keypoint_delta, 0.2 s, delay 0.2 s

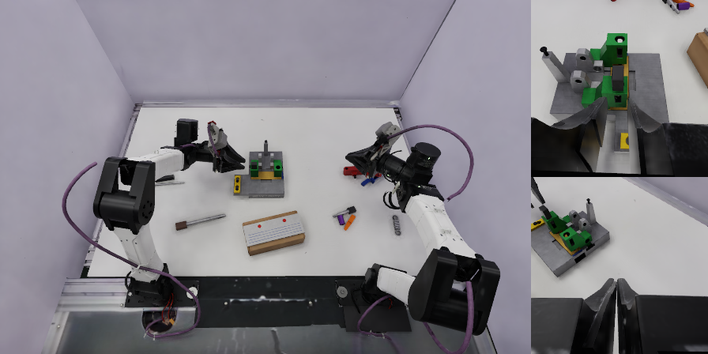R 257 644 456, -70 18 69, 70 0 71, 0. L -73 736 492, 99 17 1, 1 1 -100, 24. Camera 853, 1 86 51, 100 -1 0

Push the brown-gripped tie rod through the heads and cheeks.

R500500500500500500500500500 L493498490502503495493515529
